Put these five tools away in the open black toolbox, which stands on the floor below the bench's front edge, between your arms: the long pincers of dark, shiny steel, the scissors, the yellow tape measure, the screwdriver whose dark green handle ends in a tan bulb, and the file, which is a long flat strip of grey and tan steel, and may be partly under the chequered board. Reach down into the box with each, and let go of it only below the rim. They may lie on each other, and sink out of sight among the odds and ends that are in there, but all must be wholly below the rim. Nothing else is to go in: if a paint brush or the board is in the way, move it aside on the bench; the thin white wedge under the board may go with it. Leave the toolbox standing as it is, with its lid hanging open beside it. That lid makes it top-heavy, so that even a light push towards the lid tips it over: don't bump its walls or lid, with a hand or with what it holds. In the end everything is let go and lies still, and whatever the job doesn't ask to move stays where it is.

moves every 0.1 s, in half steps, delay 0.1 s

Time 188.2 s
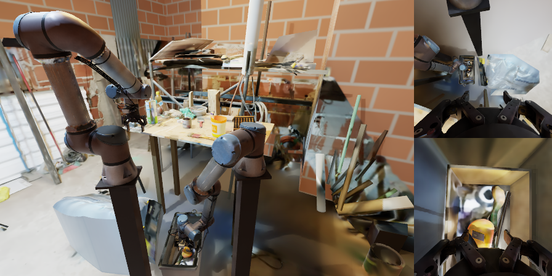C523 R457839509500600501401500510087 L390613536500600500400500510087

R496334504512500500500
R498318502512500498500
R498356502510500498500
R498352502510500498500
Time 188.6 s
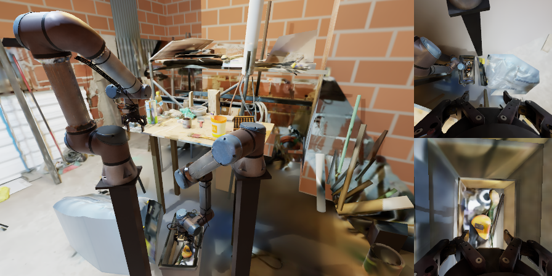C523 R457822509501600505401500510087 L390613536500600500400500510087

R500350500508500500500
R502336498508498500500
R504324494
R506316492
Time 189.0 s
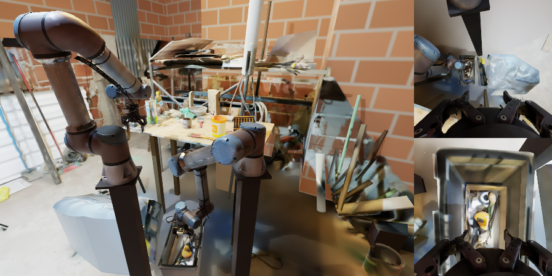C523 R457804509501600508400500510087 L390613536500600500400500510087

R504356494
R506354492
R506352492
R508338492
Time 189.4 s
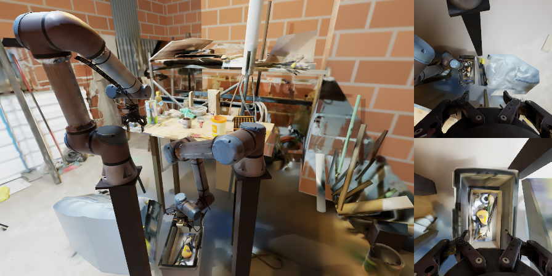C523 R458786508501600509400500509087 L390613536500600500400500510087

R508326490
R506362492
R504404494
R502444498
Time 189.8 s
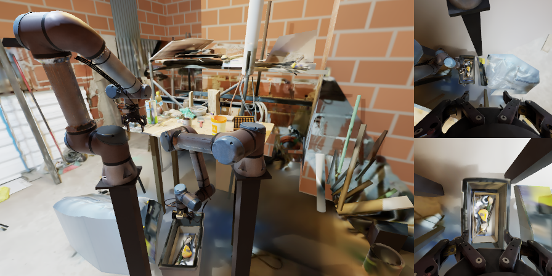C523 R459768507501600509400500509087 L390613536500600500400500510087

R500472500
R498486502
R498492502
R498496502
